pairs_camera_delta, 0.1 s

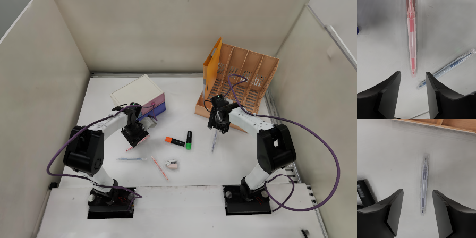R 196 46 1020, 4 16 99, 96 26 -8, 44. L -234 117 1000, 7 47 88, 62 67 -41, 41. Camera 969, 1 -52 -85

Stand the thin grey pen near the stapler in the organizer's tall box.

R: position x=+6 y=+12 z=+15 rotation rx=-2.4 ry=+1.5 rz=-0.4 | L: grip=+1
